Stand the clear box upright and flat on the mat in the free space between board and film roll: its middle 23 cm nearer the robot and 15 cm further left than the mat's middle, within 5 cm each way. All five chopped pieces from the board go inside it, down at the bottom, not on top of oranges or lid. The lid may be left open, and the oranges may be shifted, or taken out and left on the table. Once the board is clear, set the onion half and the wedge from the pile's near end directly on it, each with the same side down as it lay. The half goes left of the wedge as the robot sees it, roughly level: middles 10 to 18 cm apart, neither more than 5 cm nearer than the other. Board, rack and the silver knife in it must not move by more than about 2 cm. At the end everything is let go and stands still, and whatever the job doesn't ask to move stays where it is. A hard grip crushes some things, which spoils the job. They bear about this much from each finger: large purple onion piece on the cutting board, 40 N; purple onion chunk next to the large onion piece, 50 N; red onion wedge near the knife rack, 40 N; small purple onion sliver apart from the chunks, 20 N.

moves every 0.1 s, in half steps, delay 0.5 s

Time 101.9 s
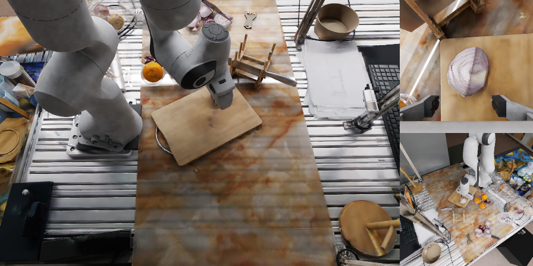C567 R505687372499600503549503413075e457541346

R458482659498460497500
R482504620497464499500
R487508631499464498500
R474504654496458493500e675536457
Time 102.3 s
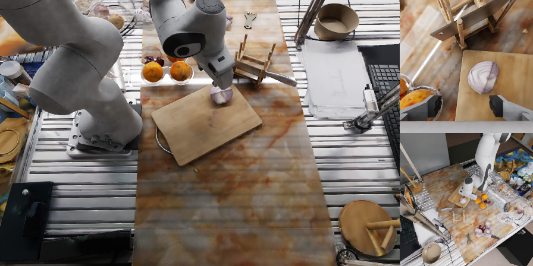C567 R502675390502600501566499425068e441537357

R464524674492454491500e673560506
R466550677491454489500e667582553
R479578647491462491500e646596581
R486590618492468493500e606596592
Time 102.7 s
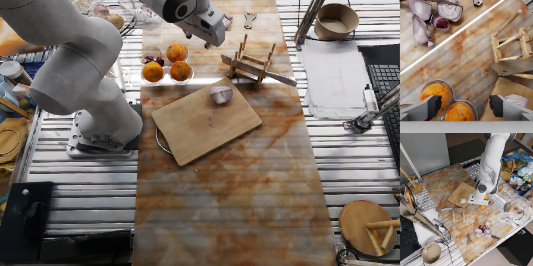C567 R495673417503600501583498444068e443539361

R494560575495482496500
R504524539500490496500
R504506511
R497508504
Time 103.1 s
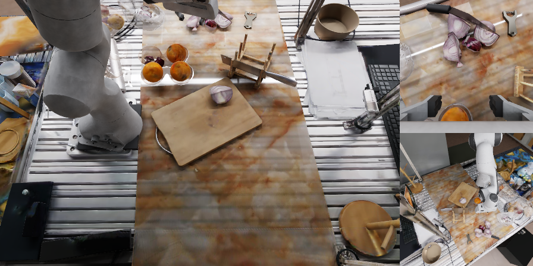C567 R488680447507600499595493470068e467548362

hold
hold
hold
hold
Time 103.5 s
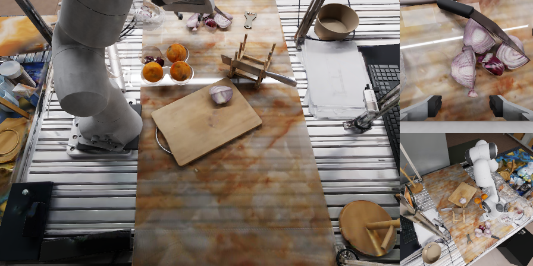C567 R487689457510600498597490480068e478559372

hold
hold
R502510512
R507520526
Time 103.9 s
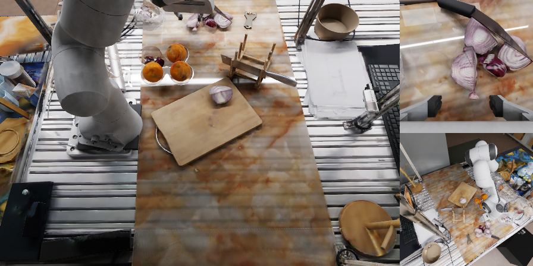C567 R487689457510599498597490480068e479560374

R512534537
R513540539
R509540525
R504538511
R499534503
R500530504
R502526503
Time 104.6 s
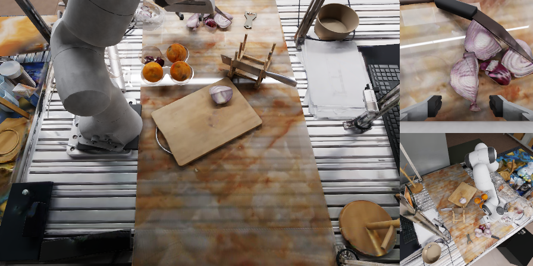C567 R489694463510600498597490480068e481564377

R502524503
R501514502
R499506503
R499500503500500500488
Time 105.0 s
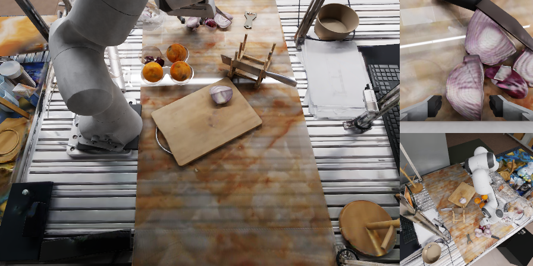C567 R489701464510599498597490480068e484570381

R499500503500500500488
R501500502500502500492
hold
hold
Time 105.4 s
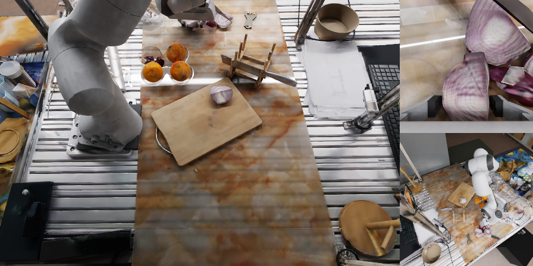C567 R489703464510600498597490480068e485572382

hold
R500484500
R500466500
R499446498
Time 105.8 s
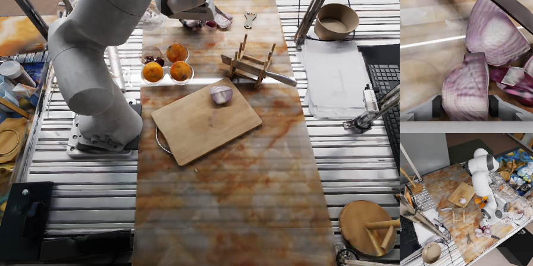C567 R489703464510599498597490479058e485572382

R499438494
R500440484
R503442473
R502456471
R500470475
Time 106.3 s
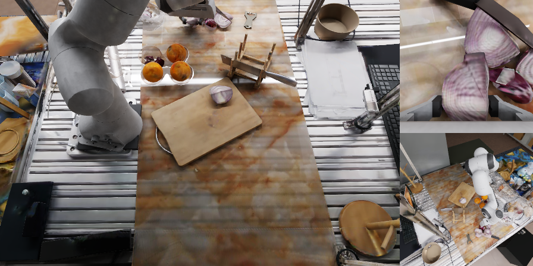C567 R489698465510599498597490479058e483568380

R498488488
R499496494e490492499
hold
hold
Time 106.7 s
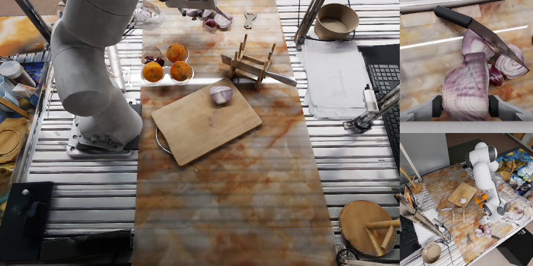C567 R490686461510599498597490479058e479561375

hold
hold
hold
R502492483500502500500
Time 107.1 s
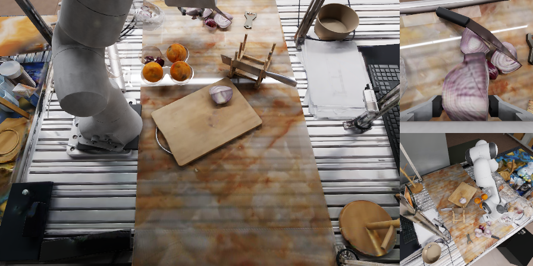C567 R490685460510600498597490479058e477558372

R505484468500506500500
R510470437501514502500
R512464420501518502500
R516460394501522502500
R516460386500524500500
R517470378500524500500
